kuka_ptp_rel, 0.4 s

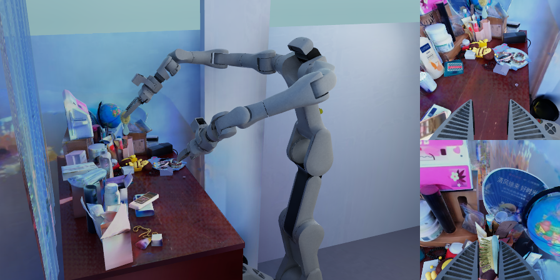R joints 13 -65 -76 -86 113 -46 -39, 751 -391 242, 70 -8 -71, -10 -99 1, 30. L joints -36 62 128 -87 -66 1 -48, 590 130 181, 21 -74 -64, -97 -23 -6, 54. Camera 1048 1688 853, -32 -88 -34, -94 34 0

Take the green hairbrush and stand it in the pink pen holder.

R: PTP_REL {A1 -4.48, A2 -0.08, A3 -1.24, A4 -0.38, A5 -3.15, A6 5.23, A7 2.87}
R: GRIP(20.3)
L: GRIP(54.6)
